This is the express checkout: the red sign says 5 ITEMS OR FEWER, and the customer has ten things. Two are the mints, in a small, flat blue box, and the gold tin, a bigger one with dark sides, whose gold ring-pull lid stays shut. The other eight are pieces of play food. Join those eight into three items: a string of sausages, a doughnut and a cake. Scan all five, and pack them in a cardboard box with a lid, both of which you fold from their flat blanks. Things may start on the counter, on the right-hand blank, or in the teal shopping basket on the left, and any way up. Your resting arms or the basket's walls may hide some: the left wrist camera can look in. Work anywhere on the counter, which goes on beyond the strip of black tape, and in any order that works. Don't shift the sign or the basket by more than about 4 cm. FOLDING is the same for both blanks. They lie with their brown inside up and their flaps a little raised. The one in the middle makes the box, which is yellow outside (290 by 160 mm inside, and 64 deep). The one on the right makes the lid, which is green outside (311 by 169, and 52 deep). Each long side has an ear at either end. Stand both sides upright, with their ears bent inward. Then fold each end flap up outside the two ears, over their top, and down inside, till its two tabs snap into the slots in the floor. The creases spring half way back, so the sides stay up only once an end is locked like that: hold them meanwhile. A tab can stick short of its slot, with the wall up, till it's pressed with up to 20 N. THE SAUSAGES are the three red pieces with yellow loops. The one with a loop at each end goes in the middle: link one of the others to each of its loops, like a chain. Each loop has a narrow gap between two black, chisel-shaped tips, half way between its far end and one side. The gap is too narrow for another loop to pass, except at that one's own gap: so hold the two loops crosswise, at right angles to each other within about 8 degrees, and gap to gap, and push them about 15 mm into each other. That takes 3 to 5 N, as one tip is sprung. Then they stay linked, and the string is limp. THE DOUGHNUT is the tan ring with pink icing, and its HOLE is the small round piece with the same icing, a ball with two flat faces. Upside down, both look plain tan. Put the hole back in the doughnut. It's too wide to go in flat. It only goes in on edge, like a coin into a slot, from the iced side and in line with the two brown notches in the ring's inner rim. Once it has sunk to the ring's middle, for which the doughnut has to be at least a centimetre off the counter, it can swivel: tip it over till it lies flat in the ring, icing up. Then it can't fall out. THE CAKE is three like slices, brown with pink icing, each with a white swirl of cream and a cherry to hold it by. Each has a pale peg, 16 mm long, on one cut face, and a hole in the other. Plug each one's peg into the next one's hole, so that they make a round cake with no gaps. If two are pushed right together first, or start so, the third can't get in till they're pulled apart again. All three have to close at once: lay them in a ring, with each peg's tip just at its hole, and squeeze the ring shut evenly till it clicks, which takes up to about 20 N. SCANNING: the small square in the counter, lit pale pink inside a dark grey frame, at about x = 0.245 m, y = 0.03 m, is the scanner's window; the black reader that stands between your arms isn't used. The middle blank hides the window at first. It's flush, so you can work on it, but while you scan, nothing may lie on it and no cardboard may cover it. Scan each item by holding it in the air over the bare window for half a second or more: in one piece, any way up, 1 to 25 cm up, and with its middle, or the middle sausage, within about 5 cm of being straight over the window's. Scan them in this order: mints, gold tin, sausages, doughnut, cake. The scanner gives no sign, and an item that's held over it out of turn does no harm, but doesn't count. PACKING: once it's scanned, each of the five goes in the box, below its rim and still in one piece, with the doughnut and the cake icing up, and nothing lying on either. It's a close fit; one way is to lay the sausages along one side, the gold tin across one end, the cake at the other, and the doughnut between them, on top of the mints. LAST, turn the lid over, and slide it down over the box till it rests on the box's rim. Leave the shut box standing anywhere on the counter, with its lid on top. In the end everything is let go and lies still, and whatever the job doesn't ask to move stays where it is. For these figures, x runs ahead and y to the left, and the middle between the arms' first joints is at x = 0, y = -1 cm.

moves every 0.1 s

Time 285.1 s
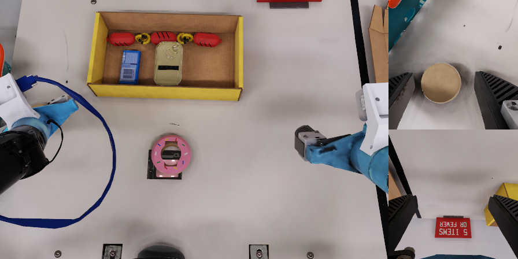C574 R558638287495585552400499492095 L419667307471581552587500549071

R500498503 L497500501
R499498503 L497500501500500500460
R499497503 L497500500500499500460
R499498503 L497500500500499500460
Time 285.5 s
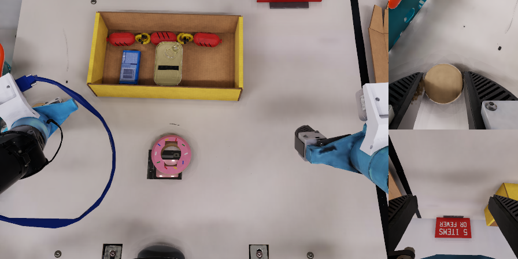C574 R558638287495585552400499492095 L419667308471581552587499549045

R500498503 L497500500500499500460
R500498503 L497500500500500501460
R500498503 L497500500500500501460
R500498503 L497484500
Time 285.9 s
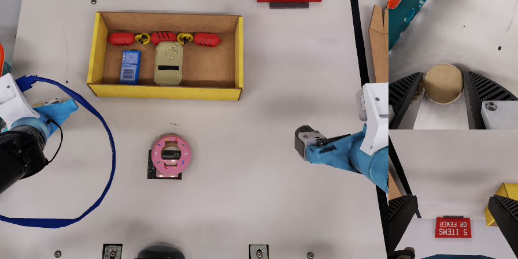C574 R558638287495585552400499492095 L419667307472581552587500549045

R499498503 L497468500
R499498503 L503459498498496498490
R499498503 L508456496496492495490
R500498503 L518469490490485489490
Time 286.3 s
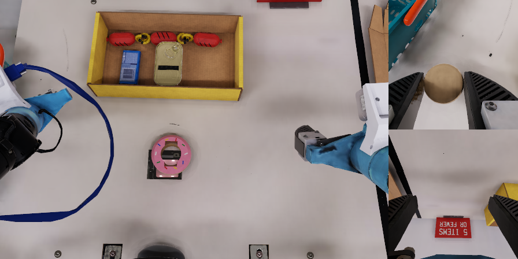C574 R558638287495585552400499492095 L420657307471584547584499554045

R500498503 L527481485485481484490
R500498503 L534490481481478479490
R500498503 L537497479479478477490
R499498503 L539499478478479476490
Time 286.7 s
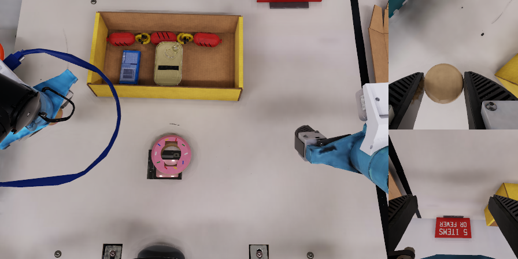C574 R558638287495585552400499492095 L431653302483596524568494573045

R499498503 L538498479479479475490
R499498503 L538497480482480473490
R500498503 L539496480484480471490
R500498503 L540495482485481469490
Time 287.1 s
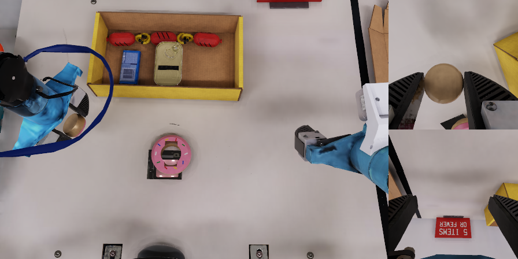C574 R558638287495585552400499492095 L443653296510599503546492588045

R500498503 L541494483486482467490
R499498503 L541493484487483467490
R499498503 L541494482487483468490
R499498503 L541495481488483467490
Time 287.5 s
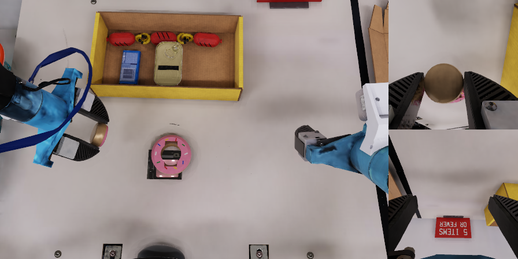C574 R558638287495585552400499492095 L455652291544590495523494597045

R500498503 L541494482489484466490
R500498503 L540492486494483465490
R500498503 L539489490498482465490
R499498503 L537492496500487476490
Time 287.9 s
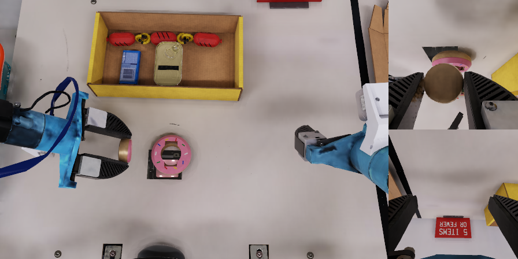C574 R558638287495585552400499492095 L466653285572570496505500600045

R499498503 L534494502502494486490
R500498503 L533496505502498493490
R500497503 L534500503500501496490
R500498503 L534503501499502496490
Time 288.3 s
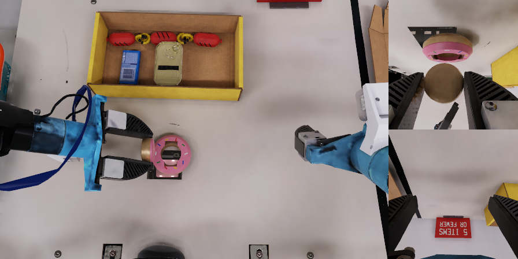C574 R558638287495585552400499492095 L478653285579561500500499600045

R499498503 L534503502499502496490
R499498503 L527505504500501497490
R499498503 L519507504
R500498503 L511504504
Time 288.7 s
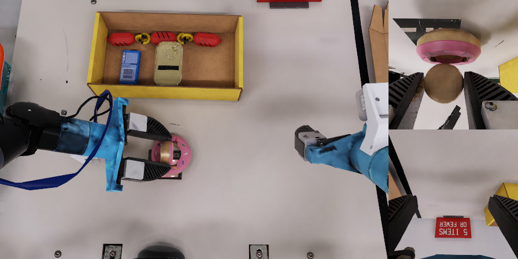C574 R558638287495585552400499492095 L486657285580560498502501600045

R500498503 L506500504
R500498502 L504497502
R499498502 L503496502
R499498502 L503496501
R500498502 L503496501
R500498502 L503496501
R500498502 L503496501
R500498502 L503496502
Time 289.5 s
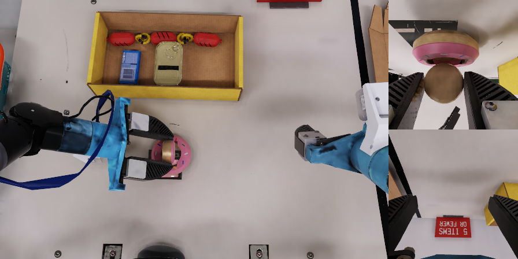C574 R558638288495585552400499492095 L486657285580560499501500600045

R500498502 L503497501
R499498502 L502497501
R499498502 L502497501
R500498502 L502497501
R500498502 L502497500
R500498502 L502497501
R500498502 L502497500
R500498502 L501497500
R499498502 L501498500
R499498502 L501498500
R500498502 L501498500
R500498502 L501498500
R500498502 L501498500
R500498502 L501499501
R500498502 L500500501
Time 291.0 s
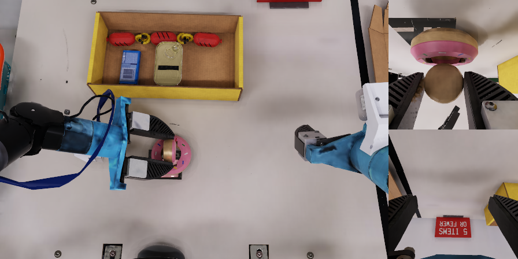C574 R558638288495585552400499492095 L487657285580560499501499600045

R499498502 L500502501499500500490
R499498502 L500504500
R500498502 L500505500498500501490
R500498502 L500506500
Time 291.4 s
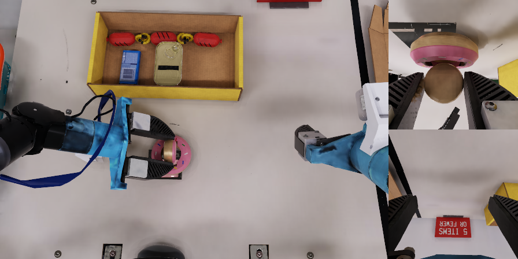C574 R558638288495585552400499492095 L487658286580560498502501600045

R500498502 L500506500498500501490
R500498502 L500506500
R500498502 L500504500
R499498502 L499502500
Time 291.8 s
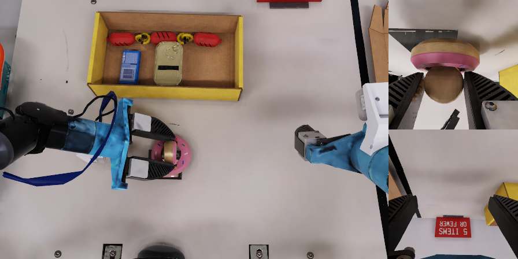C574 R558638288495585552400499492095 L487660285580560497502502600045

R499498502
R500498502
R500498502 L499501501499500500520
R500498502 L499501501499500500520
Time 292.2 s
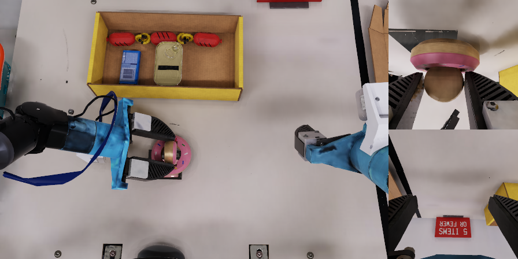C574 R558638288495585552400499492095 L487660285580560497502502600054

R500498502 L499500501499500500517
R500498502
R499498502
R499498502
R500498502
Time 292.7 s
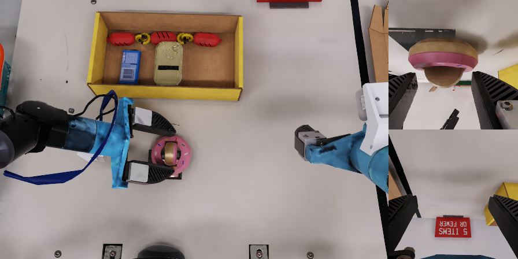C574 R558638288495585552400499492095 L487660286580560497502502600064

R500498502
R500498502
R499498502
R500498502
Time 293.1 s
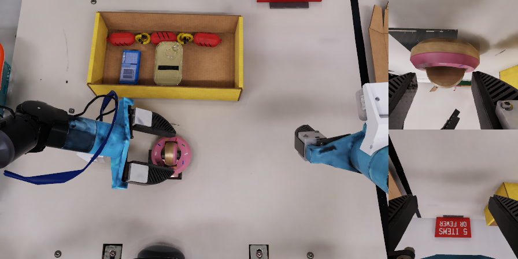C574 R558638288495585552400499492095 L487660285580560496502503600064

R500498502
R500498502
R499498502
R499498502
R500498502
R500498502
R500498502
R500498502
R500498502
R500498502 L501490500505505503532
R499498502 L501479500510510505532
R499498502 L500480499517518508519
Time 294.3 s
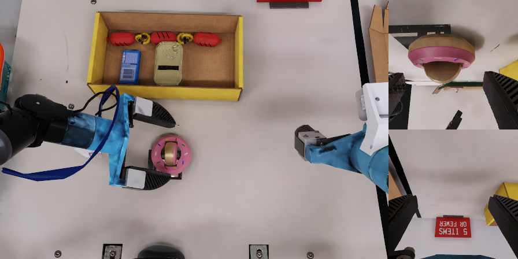C574 R558638288495585552400499492095 L486657286577563495508498600094

R500498502 L502484497522525510500
R500498502 L502491496524529511500
R500498502 L501494497525530511500
R499498502 L500494497526531510500
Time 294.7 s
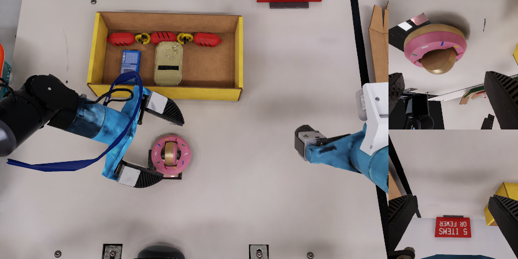C574 R558638288495585552400499492095 L487655286567574489539478589095

R500498502 L500493498527531510500
R500498502 L501493498527531510500
R500498502 L501492499527531509500
R499498502 L501492500527532509500
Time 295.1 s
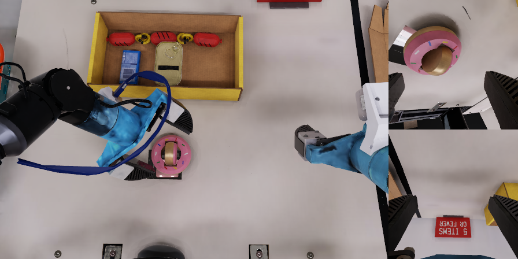C574 R558638288495585552400499492095 L488654285554583489569463562095

R499498502 L501492501527532508500
R500498502 L502492502527532508500
R500498502 L502491503527532508500
R500498502 L503491504528532508500
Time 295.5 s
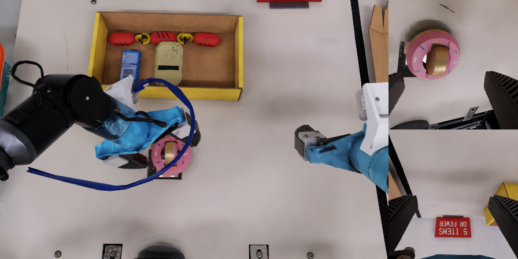C574 R558638288495585552400499492095 L487653283542591493589461524095

R500498502 L503490505528531507500
R500498502 L504490506528531507500
R500498502 L504490507528532506500
R499498502 L504490506528532507500
